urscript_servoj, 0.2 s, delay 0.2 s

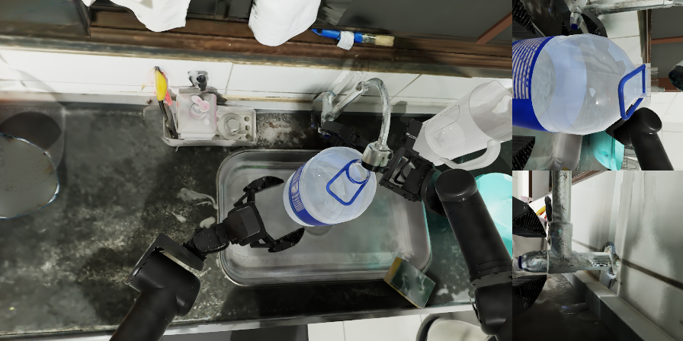R joints -44 -24 30 -32 -86 49 36, 605 -140 76, 57 80 -21, -2 -24 -97, 44. L joints -10 28 -38 -91 18 -1 -35, 422 -45 90, 35 -91 -21, -94 -35 -1, 105. Camera 297 203 865, 25 -20 -95, -5 -98 19
servoj([-0.7745, -0.4163, 0.5308, -0.5575, -1.5047, 0.8630, 0.6307]) # right
rq_move(149) # right
servoj([-0.1744, 0.4937, -0.6558, -1.5966, 0.3143, -0.0251, -0.6022]) # left
rq_move(0) # left

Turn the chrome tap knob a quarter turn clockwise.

servoj([-0.7823, -0.4147, 0.5344, -0.5381, -1.4990, 0.8697, 0.6402]) # right
rq_move(120) # right
